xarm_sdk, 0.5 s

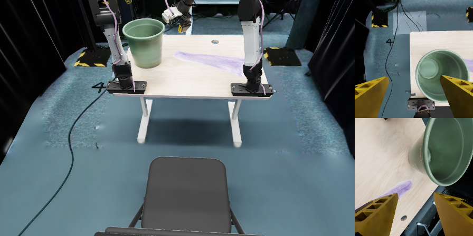R 224 73 866, 16 42 -90, 62 66 42, 67. L 282 357 954, 47 -1 -88, 1 -100 1, 94. Camera -835 -10 1383, 66 5 -75, 6 -100 -2
right.set_servo_cartesian([223.7, 73.3, 866.5, 155.0, -9.0, 140.8])
right.set_gripper_position(599)
left.set_servo_cartesian([282.4, 357.4, 954.2, 179.0, -28.2, 0.8])
left.set_gripper_position(850)

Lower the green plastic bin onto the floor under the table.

right.set_servo_cartesian([212.0, 110.6, 876.5, 154.1, -0.5, 149.0])
right.set_gripper_position(652)
left.set_servo_cartesian([282.4, 357.4, 954.3, 179.0, -28.2, 0.8])
